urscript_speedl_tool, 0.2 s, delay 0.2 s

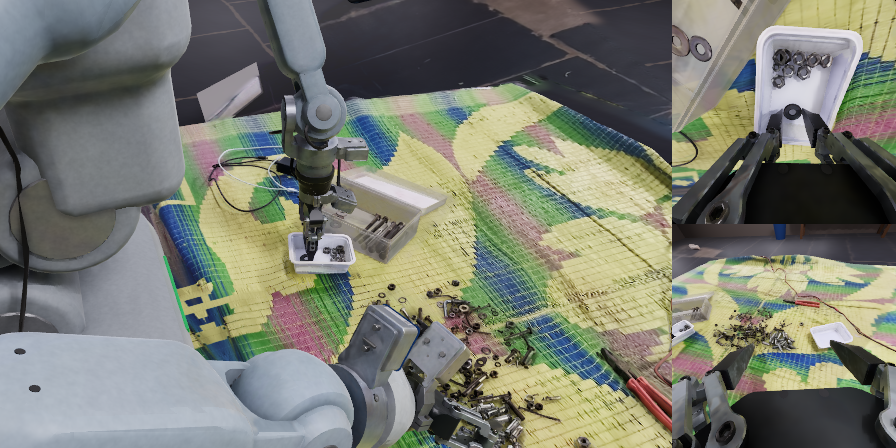R 142 575 470, 61 59 53, 65 2 -76, 101. L -54 771 972, -8 100 -1, 20 1 -98, 26. Camera 809, 0 59 81, 100 0 0

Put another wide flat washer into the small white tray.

speedl(in_tool([0.000, 0.000, 0.000, 0.00, 0.00, 0.00]), a=5) # right
rq_move(0) # right
speedl(in_tool([0.000, 0.000, 0.000, -0.01, 0.00, 0.01]), a=5) # left
rq_move(157) # left
